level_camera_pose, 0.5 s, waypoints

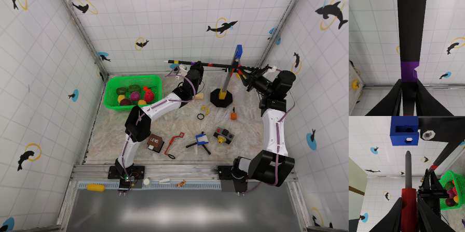R 278 544 544, -64 0 77, 0 100 0, 16. L 108 621 673, 27 0 96, 1 -100 -1, 14. Camera 945, -3 87 50, 100 4 0
R569636386436500577500600500016 L527655418527500596501400499014

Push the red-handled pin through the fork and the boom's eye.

R569636386436500577500600500000 L527654417526500597501400500000
